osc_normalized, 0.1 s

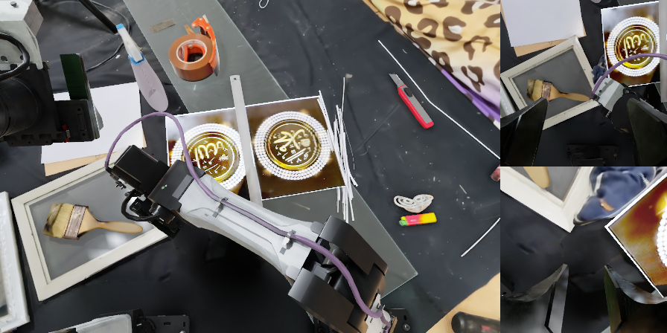R 227 155 87, 10 36 -93, 84 -52 -12, 39. L 309 257 366, 65 2 -76, 2 -100 -1, 87. Camera 77 2 762, 37 -1 -93, -3 -100 0

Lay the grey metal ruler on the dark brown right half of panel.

[0.008, -0.088, -0.005, -0.039, 0.032, -0.088, 0.06, 0.000, 0.000, 0.000, 0.000, 0.000, 0.000, -1.00]
